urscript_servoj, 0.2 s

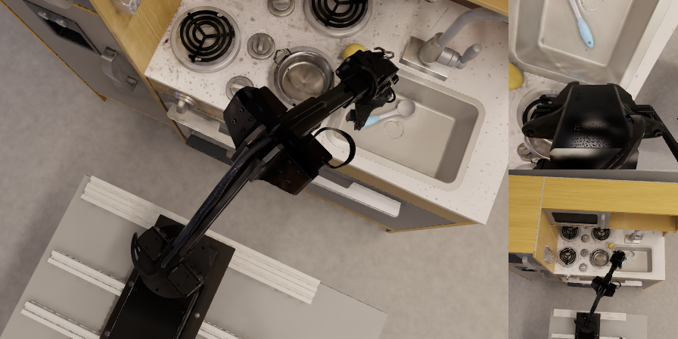R joints -23 39 0 1 50 46, 353 -149 66, -1 0 -100, -94 -35 1, 32. Camera 63 -93 832, 15 7 -99, 42 -91 0
servoj([-0.4037, 0.6847, 0.0064, 0.0131, 0.8646, 0.8046])
rq_move(107)

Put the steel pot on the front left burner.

servoj([-0.3147, 0.5991, 0.1367, 0.0102, 0.8072, 0.9488])
rq_move(104)
